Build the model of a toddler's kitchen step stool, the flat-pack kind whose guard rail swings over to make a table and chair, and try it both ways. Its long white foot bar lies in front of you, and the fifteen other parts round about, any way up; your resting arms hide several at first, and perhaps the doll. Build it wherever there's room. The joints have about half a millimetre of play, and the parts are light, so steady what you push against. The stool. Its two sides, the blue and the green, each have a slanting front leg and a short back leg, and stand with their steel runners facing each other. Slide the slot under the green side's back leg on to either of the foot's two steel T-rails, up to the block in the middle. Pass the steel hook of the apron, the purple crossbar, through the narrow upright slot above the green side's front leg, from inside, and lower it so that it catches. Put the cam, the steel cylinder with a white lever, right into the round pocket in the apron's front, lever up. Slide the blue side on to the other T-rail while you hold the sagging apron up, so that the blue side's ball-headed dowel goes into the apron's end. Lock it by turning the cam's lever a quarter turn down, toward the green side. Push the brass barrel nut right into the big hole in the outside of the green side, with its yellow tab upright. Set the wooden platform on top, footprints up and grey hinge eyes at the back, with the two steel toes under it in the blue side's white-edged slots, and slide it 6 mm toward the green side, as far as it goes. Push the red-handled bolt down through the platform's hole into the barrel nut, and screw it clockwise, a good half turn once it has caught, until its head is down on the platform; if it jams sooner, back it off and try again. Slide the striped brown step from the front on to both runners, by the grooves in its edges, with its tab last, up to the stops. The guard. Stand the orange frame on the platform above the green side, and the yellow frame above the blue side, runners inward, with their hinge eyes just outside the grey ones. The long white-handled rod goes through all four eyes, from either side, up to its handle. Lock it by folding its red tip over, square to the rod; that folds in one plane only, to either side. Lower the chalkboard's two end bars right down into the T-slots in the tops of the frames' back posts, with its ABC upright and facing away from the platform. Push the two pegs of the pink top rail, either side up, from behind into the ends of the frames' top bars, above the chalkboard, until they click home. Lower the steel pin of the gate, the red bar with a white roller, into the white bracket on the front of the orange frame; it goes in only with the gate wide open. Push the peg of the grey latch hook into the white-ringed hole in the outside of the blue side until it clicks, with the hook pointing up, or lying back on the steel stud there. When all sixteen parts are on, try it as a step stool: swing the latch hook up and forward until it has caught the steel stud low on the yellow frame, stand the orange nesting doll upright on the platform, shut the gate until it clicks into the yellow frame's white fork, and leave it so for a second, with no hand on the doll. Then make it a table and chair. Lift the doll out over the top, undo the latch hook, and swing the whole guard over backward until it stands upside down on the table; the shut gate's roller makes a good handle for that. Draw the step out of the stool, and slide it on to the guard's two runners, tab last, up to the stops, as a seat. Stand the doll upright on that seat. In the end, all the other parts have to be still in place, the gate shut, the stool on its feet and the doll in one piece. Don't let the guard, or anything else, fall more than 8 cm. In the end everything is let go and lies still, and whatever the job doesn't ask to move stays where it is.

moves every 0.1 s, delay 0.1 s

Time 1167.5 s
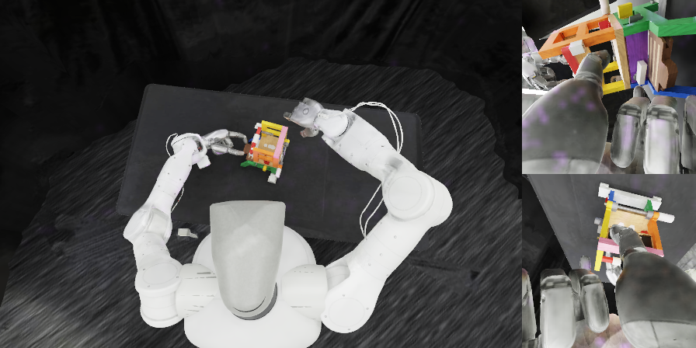C572 R528755379499596526564521426046e580671295 L478793373588533466514549586057e407757289

R486500497501494499500
R486500498500494499500
R485499498500494499500
R491500498501496499500
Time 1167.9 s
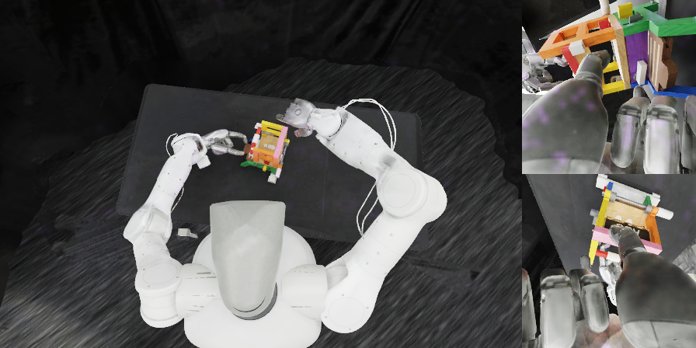C572 R522754378498596527570520432044e577671296 L478793373588533466514549586057e407757289

R491501498501496499500
R488502498501494499500
R486502498500493499500
R486502498500494499500
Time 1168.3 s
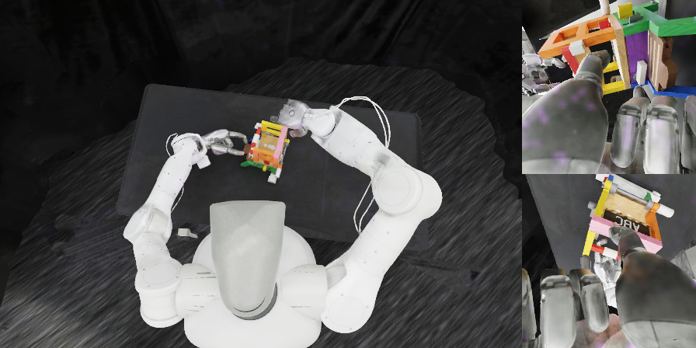C572 R518755378498596528575520438044e575671298 L478793373588533466514549586057e407757289

R485502498501494499500
R485503497501494499500
R491502498500496499500
R491503498500496499500 Le496497501
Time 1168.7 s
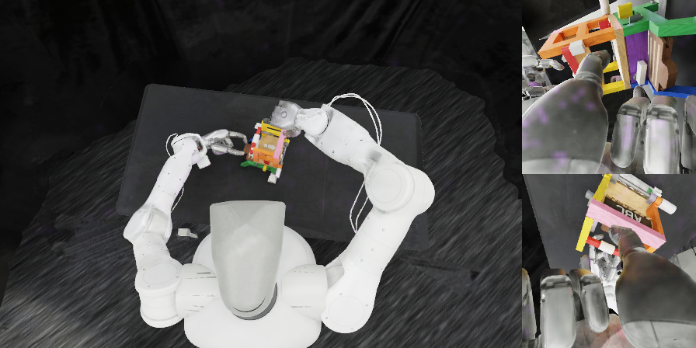C572 R512755377497596529580520444044e571672300 L478793373588533466514549586057e407757289

R488504498500494499500 Le496497501
R486505498500493499500
R486505498501494499500
R486505497501494499500
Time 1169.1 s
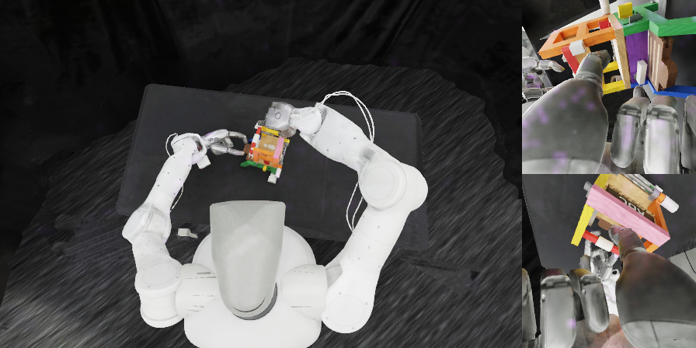C572 R508757377496596529585519450044e568673302 L478793373588533466514549586057e407756290

R487505498501494499500
R490504498500496499500
R492505498500496499500
R492506498500496499500
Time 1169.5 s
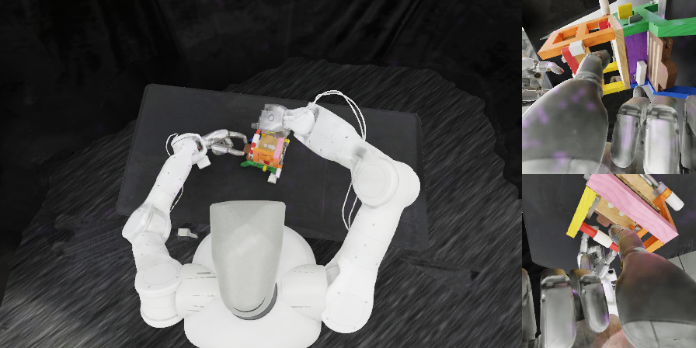C572 R503759376495595530588518456044e565674304 L478793373588533466515549586057e407756290

R491506498500496499500
R492505498500497499500
R493505498500497500500
R493505499501497500500
